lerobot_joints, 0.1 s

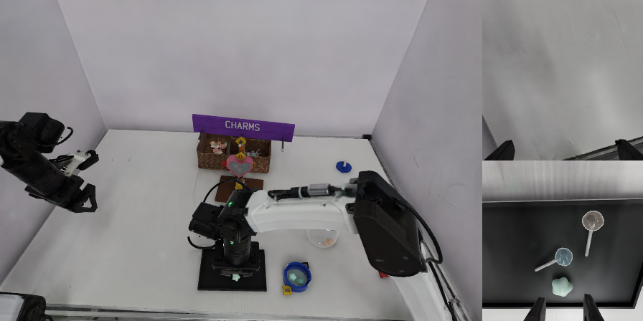R joints 69 126 97 -60 1 70, 156 -7 38, 2 1 -100, -1 -100 -1, 29. L joints -3 72 65 -68 5 16, 249 375 178, 24 -8 -97, -33 -94 0, 84. Camera -163 -11 691, 75 0 -67, 2 -100 2
{"right_j1.pos": 68.8, "right_j2.pos": 126.2, "right_j3.pos": 96.9, "right_j4.pos": -59.9, "right_j5.pos": 1.2, "right_j6.pos": 69.6, "right_grip.pos": 31, "left_j1.pos": -3.0, "left_j2.pos": 71.8, "left_j3.pos": 64.5, "left_j4.pos": -68.3, "left_j5.pos": 4.6, "left_j6.pos": 15.8, "left_grip.pos": 90}

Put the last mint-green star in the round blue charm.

{"right_j1.pos": 68.6, "right_j2.pos": 128.9, "right_j3.pos": 96.7, "right_j4.pos": -58.3, "right_j5.pos": -0.4, "right_j6.pos": 69.9, "right_grip.pos": 31, "left_j1.pos": -3.0, "left_j2.pos": 71.8, "left_j3.pos": 64.5, "left_j4.pos": -68.3, "left_j5.pos": 4.6, "left_j6.pos": 15.8, "left_grip.pos": 90}
